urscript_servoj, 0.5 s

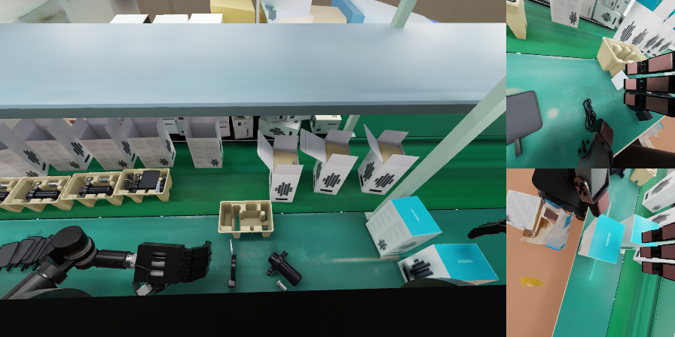R joints 12 8 -104 -84 81 -82 7, 235 -690 323, 26 85 -46, 77 -47 -44, 100, tips -34 87 164, 25 194 214, 20 220 190, 21 239 159. L joints 66 56 130 76 48 70 131, 319 223 104, -51 -42 -75, -64 77 0, 77, tips -25 -97 159, -11 -177 185, -16 -200 160, -15 -218 130. Torso joints 34. Base. Camera 114 -1 938, 61 -2 -79, -3 -100 1
servoj([0.2164, 0.1457, -1.8170, -1.4600, 1.4187, -1.4387, 0.1254]) # right
rq_move(37) # right
set_thumb([-0.034, 0.087, 0.164]) # right
set_index([0.025, 0.194, 0.214]) # right
set_middle([0.020, 0.220, 0.190]) # right
set_ring([0.021, 0.239, 0.159]) # right
servoj([1.1440, 0.9833, 2.2769, 1.3324, 0.8400, 1.2261, 2.2881]) # left
rq_move(95) # left
set_thumb([-0.025, -0.097, 0.159]) # left
set_index([-0.011, -0.177, 0.185]) # left
set_middle([-0.016, -0.200, 0.160]) # left
set_ring([-0.015, -0.218, 0.130]) # left
set_torso([0.034])
set_base([0.000, 0.000, 0.0000])

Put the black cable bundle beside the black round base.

rq_move(38) # right
set_thumb([-0.035, 0.087, 0.164]) # right
servoj([1.1390, 0.9771, 2.2811, 1.3350, 0.8486, 1.2277, 2.2801]) # left
rq_move(96) # left
set_ring([-0.014, -0.218, 0.131]) # left
set_base([0.000, 0.000, 0.0004])
